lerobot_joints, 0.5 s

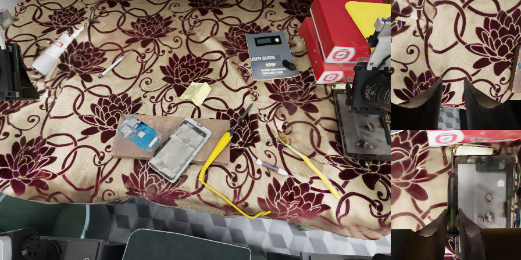R joints 2 83 48 -11 9 -1, 365 -333 96, 69 -12 -71, -5 -99 12, 13. L joints 13 77 64 -44 7 10, 314 379 161, 55 1 -83, 1 -100 0, 27. Camera 54 -1 558, 43 5 -90, 5 -100 -3
{"right_j1.pos": 2.1, "right_j2.pos": 82.7, "right_j3.pos": 48.0, "right_j4.pos": -11.4, "right_j5.pos": 8.6, "right_j6.pos": -0.7, "right_grip.pos": 15, "left_j1.pos": 12.8, "left_j2.pos": 77.4, "left_j3.pos": 64.3, "left_j4.pos": -43.8, "left_j5.pos": 6.9, "left_j6.pos": 10.0, "left_grip.pos": 31}

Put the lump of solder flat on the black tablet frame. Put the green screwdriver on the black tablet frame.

{"right_j1.pos": -5.2, "right_j2.pos": 85.4, "right_j3.pos": 41.5, "right_j4.pos": -4.1, "right_j5.pos": 3.5, "right_j6.pos": -6.8, "right_grip.pos": 0, "left_j1.pos": 12.8, "left_j2.pos": 77.4, "left_j3.pos": 64.3, "left_j4.pos": -43.8, "left_j5.pos": 6.9, "left_j6.pos": 10.0, "left_grip.pos": 31}
